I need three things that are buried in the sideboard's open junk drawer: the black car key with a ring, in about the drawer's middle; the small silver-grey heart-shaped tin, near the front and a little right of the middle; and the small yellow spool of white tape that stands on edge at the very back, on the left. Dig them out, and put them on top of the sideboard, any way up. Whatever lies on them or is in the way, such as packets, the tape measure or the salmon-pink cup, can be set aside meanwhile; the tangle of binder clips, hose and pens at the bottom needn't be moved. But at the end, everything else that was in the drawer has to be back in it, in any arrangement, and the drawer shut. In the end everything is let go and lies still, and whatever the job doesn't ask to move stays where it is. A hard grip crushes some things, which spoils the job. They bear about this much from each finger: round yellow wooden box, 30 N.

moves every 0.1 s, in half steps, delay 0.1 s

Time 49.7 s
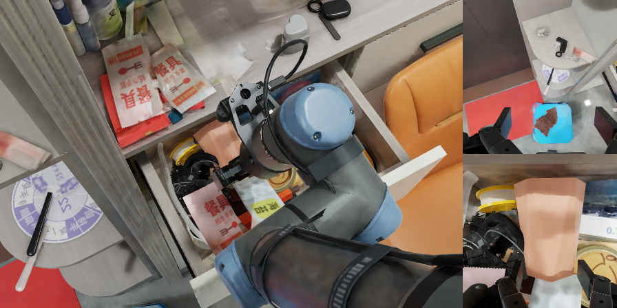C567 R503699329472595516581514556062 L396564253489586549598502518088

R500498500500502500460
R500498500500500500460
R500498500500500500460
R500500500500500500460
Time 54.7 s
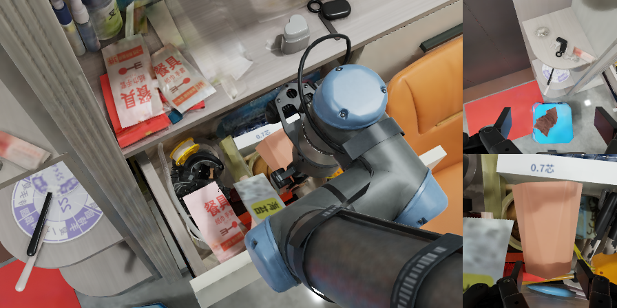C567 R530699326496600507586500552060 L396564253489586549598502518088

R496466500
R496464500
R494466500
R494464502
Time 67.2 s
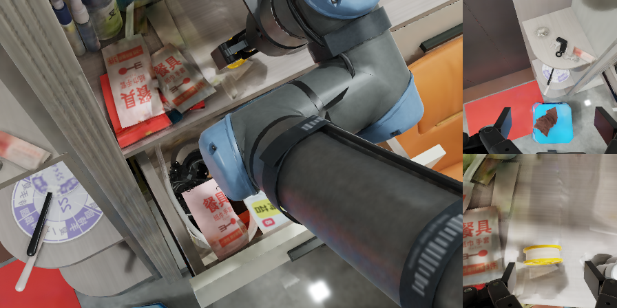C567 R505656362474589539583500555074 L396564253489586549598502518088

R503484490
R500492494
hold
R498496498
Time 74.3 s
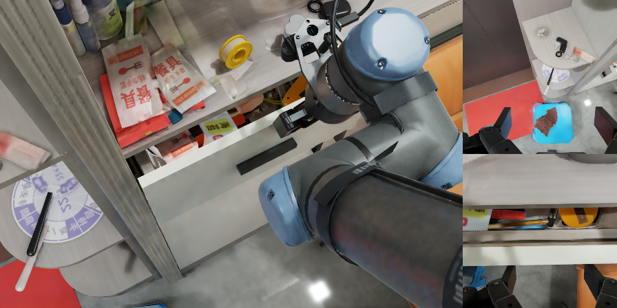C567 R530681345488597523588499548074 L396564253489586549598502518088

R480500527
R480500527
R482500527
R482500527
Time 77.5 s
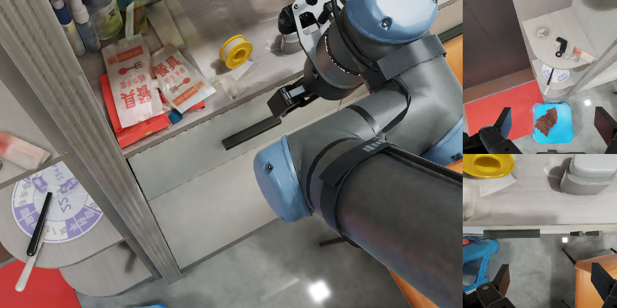C567 R528669347488597523587500548087 L396564253489586549598502518088

hold
hold
hold
hold
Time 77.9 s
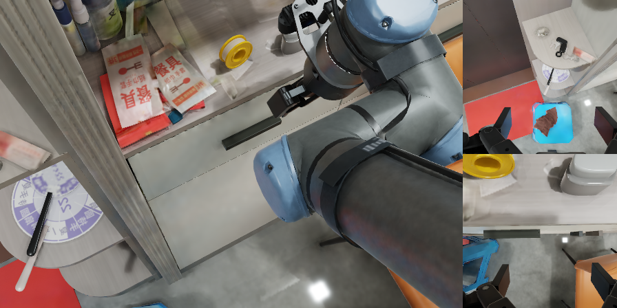C567 R528669347488597523587500548087 L396564253489586549598502518088

done
